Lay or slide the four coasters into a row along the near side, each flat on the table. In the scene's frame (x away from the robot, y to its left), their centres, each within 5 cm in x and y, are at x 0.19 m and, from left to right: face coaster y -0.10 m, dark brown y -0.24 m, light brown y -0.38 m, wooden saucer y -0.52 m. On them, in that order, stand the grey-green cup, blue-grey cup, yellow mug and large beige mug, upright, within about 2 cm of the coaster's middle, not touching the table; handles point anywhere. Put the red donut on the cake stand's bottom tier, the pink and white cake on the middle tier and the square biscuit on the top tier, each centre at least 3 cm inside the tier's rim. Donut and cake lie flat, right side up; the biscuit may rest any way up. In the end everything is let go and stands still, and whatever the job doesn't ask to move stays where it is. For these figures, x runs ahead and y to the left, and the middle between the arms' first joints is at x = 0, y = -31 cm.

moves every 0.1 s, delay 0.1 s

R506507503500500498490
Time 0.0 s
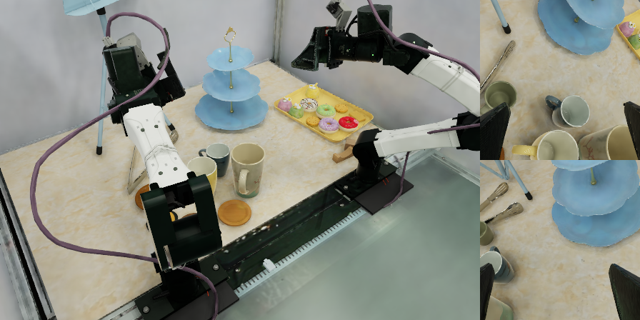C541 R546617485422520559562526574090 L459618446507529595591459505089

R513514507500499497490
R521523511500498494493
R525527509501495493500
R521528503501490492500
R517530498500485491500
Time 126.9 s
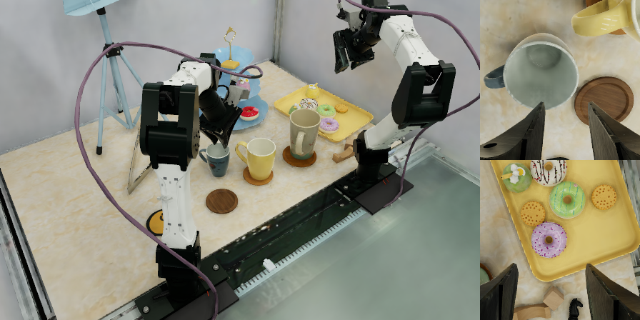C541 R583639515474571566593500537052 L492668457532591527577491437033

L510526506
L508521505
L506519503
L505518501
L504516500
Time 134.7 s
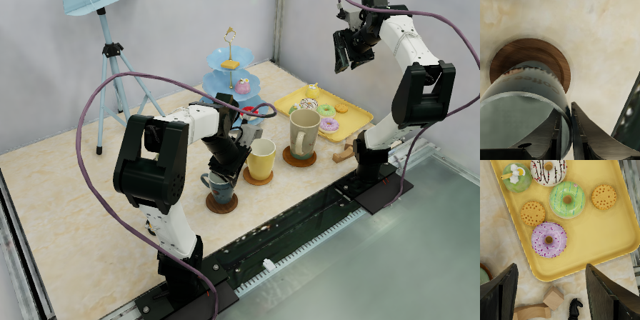C541 R583639515474571566593500537052 L501678428533590527578490438007

L497508499
L497507499
L497507498
L496507498
L497506498
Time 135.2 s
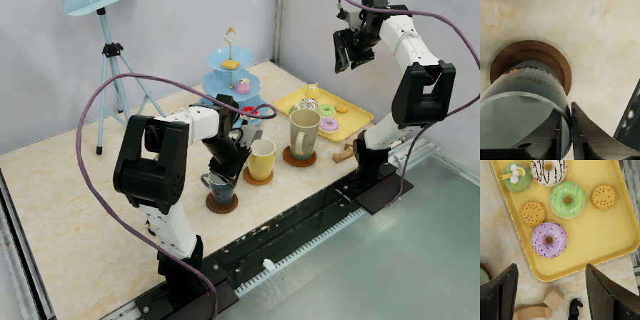C541 R583639515474571566593500537052 L501678428533590528578491438007

L498504499
hold
hold
hold
hold
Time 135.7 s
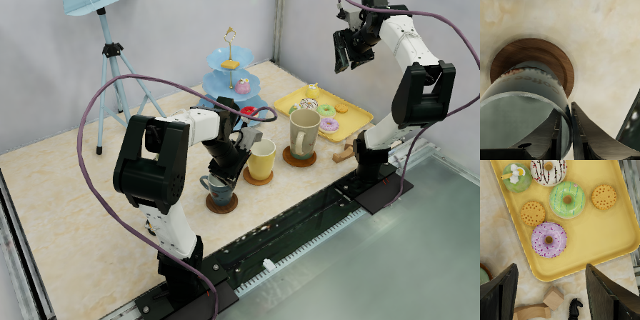C541 R583639515474571566593500537052 L500680428531591528578493438007

hold
L499500499500500500523
L499500499500500500523
L499500499500500500521
L499501497
L499500497
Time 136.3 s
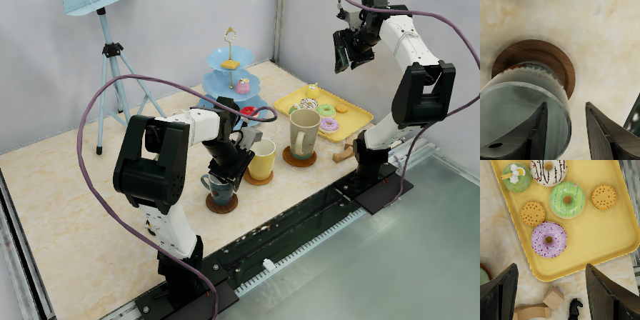C541 R583639515474571566593500537052 L500680428531591529578493438029

L499500498
hold
L502482506502501499500
L504464513505501498500
L503455510504501499500
L502452506503500499500
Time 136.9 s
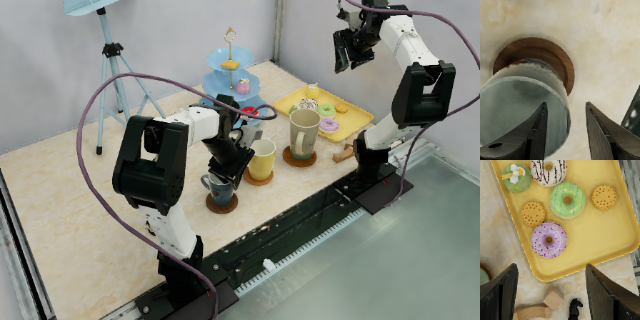C541 R583639515474571566593500537052 L500676429531590530578493438029

L497464495
L493475488496499501500
L482488482495496501500
L472496480496493501500
L463500480499490501500
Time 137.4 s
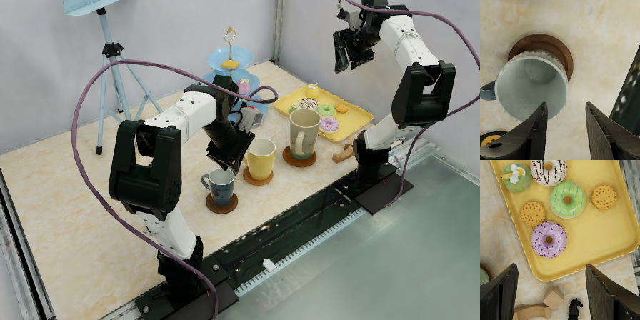C541 R583639515474571566593500537052 L499665429531589532579494439029

L458505480500489500500
L458509480500490500500
L459509483501490500500
L462510483502491500500
L464509484502492499500
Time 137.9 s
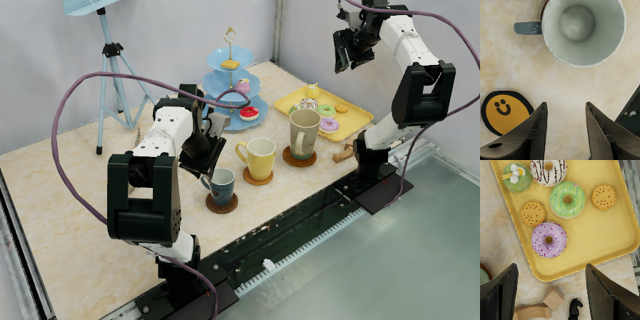C541 R583639515474571566593500537052 L482666422524588541589497455029

L464510485502493499500
L464510486503493499500
L466512486503494499500
L467513487503494499500
L469515490504494499500
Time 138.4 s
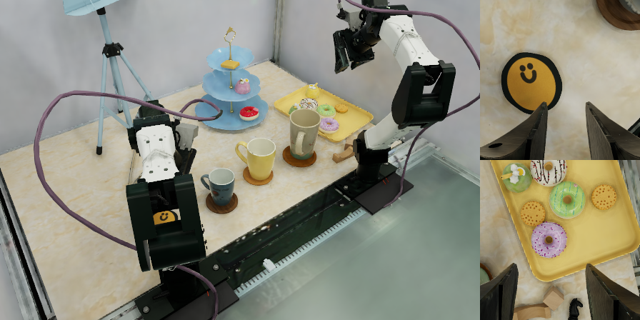C541 R583639515474571566593500537052 L465670415515587547596499472029

L471517493505495500500
L482513497505499500500
L489514502505500500500
L494515506506500500500
L496518506505499500500
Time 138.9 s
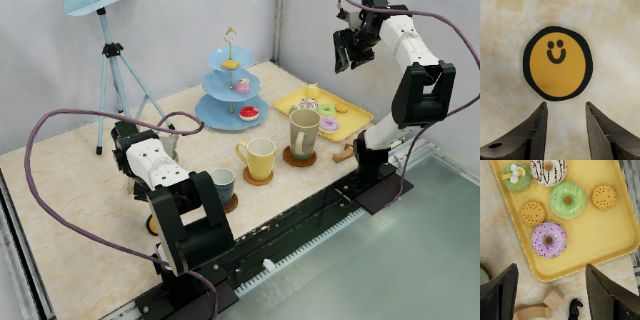C541 R583639515474571566593500537052 L456676411509586550598500482029

L496516507504498500500
L496511509505499500500
L496508510504499500500
L497508508503499499500
L498506507502499499500
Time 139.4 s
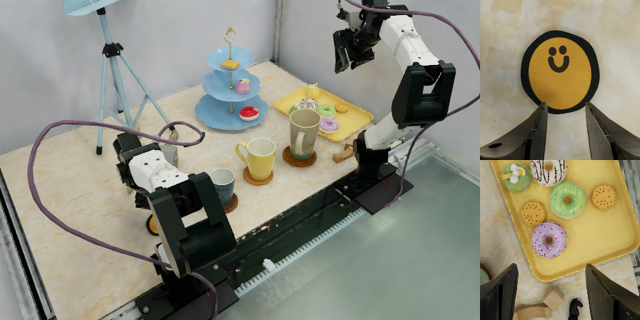C541 R583639515474571566593500537052 L455682412508585553599502483029

L499508506
L499509505
L500510505
L500508504
L500505504
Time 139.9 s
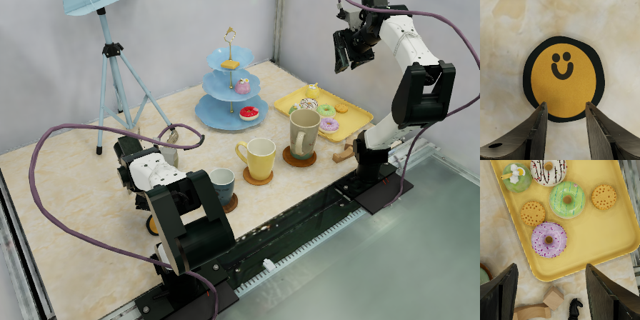C541 R583639515474571566593500537052 L455685413507584554599502484029

L499503503
L500503502
L500503502
L501503501
L501502501
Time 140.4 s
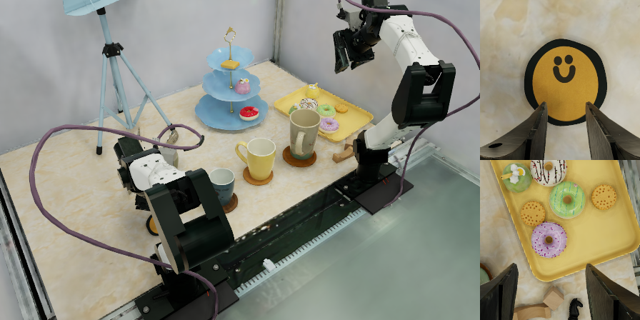C541 R583639515474571566593500537052 L454685413507584554599502484029

L502501501
hold
hold
hold
hold
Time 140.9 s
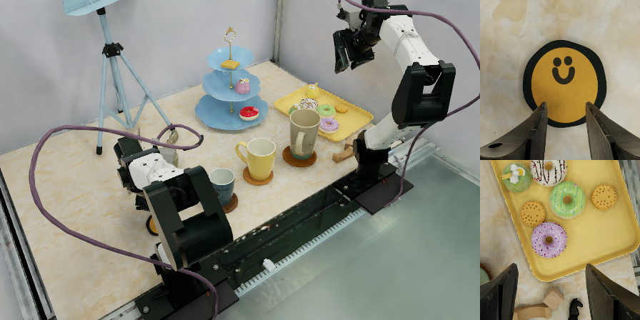C541 R583639515474571566593500537052 L454686413507584554599501485029

hold
hold
hold
L499507500500500499540
L498513501500500499540
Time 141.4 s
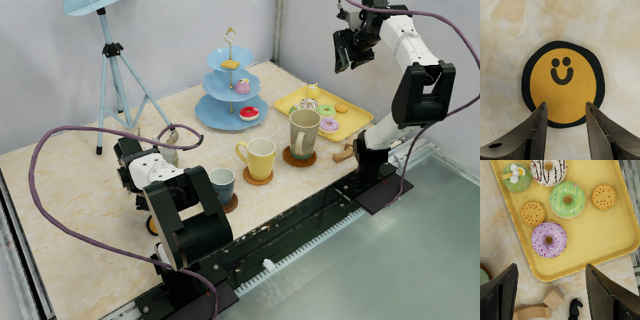C541 R583639515474571566593500537052 L455686413508584554599501484035

L498518501500500500540
L496516502501500501521
L495509504503500502517
L494506505503500502506
L495505505503500502500
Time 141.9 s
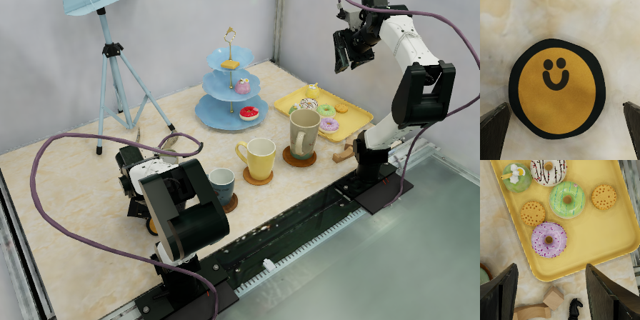C541 R583639515474571566593500537052 L455692413510584553599498485089

L496504504
L497505503
L496504503
L497506502
L497507502
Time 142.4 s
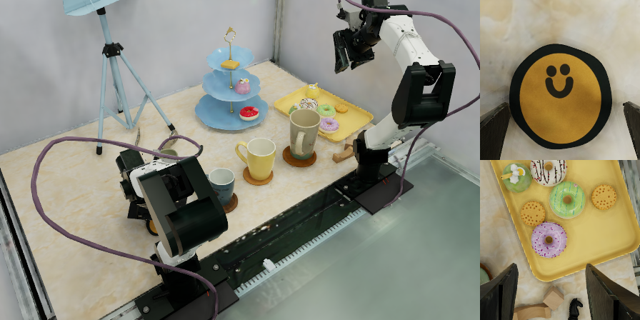C541 R583639515474571566593500537052 L455695413509584554599499485089

L497506502
L497506502
L497505502
L497504502
L497504502
L497505502
L497505502
L497505502
L497505502
L497505502
L497505502
L497505502
L497505502
L493486509504501503500
L488468516507501505500
L490464512505501504500
L493462508504501503500
L498475499501501502500
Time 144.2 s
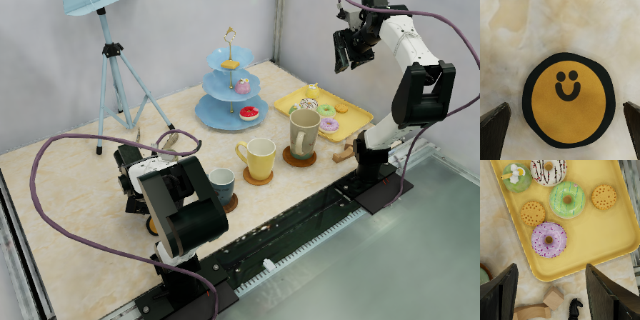C541 R583639515474571566593500537052 L453690416508582557599501485089

L503489491497501500500
L504496489496501499500
L503496491496501499500
L500495494
L498493497
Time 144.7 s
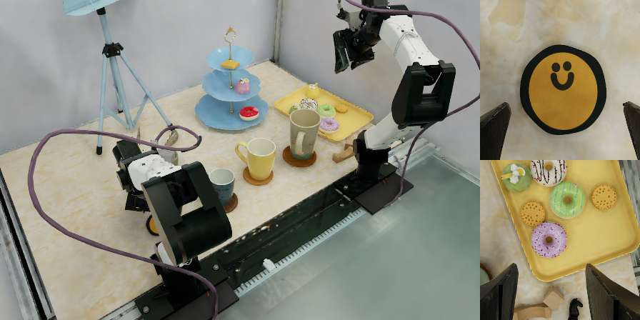C541 R583639515474571566593500537052 L455688414509583554599498485089

L497492499
L497492501
L497491502502501503500
L496491502502501503500
L496491502502501503500
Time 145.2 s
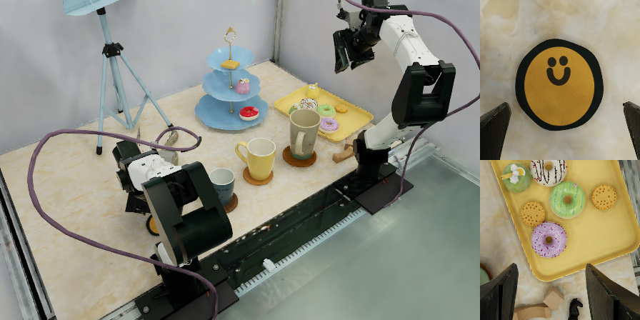C541 R583639515474571566593500537052 L455688413510584554599498485089

L497494502
L498497501
hold
hold
hold
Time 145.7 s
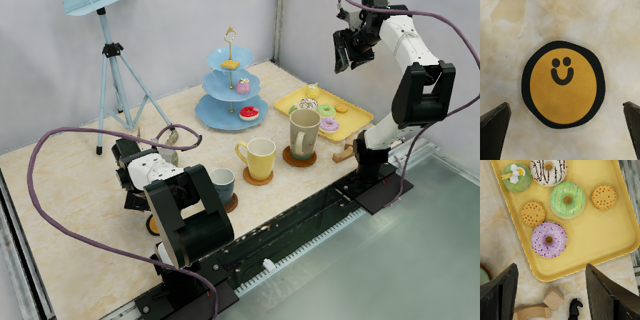C541 R583639515474571566593500537052 L454686413509583555599500484089

hold
L498508501
L497514501
L497517501
L498522499
L500524498
L500522498
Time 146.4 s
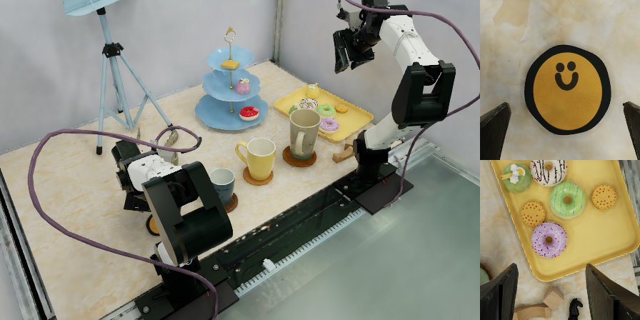C541 R583639515474571566593500537052 L454688414508583555599501484089

L500520498
L500518498
L500516498
L501517497
L501518497
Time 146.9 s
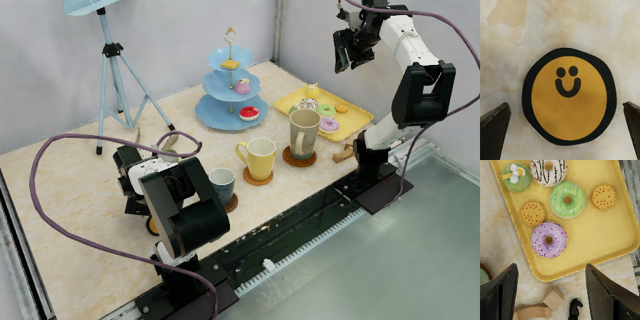C541 R583639515474571566593500537052 L453692415508583555599501484089

L502516496
L502514496
L502511496
L502510496
L503511495
